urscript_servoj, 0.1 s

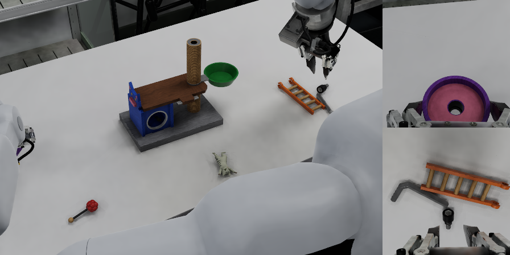R joints 67 67 -132 95 37 -23 -46, 513 -328 66, 14 -37 -92, 95 31 2, 30. L joints -6 -25 49 -88 -91 32 -13, 660 355 60, 69 -13 -71, -19 -98 0, 80. Camera -211 454 807, 64 -39 -66, -52 -85 0
servoj([1.1727, 1.1692, -2.3040, 1.6661, 0.6419, -0.4048, -0.8037]) # right
rq_move(169) # right
servoj([-0.0967, -0.4284, 0.8614, -1.5350, -1.5842, 0.5568, -0.2343]) # left
rq_move(23) # left

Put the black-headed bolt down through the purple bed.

servoj([1.1025, 1.1707, -2.3117, 1.6359, 0.6293, -0.4048, -0.7729]) # right
rq_move(166) # right
rq_move(144) # left
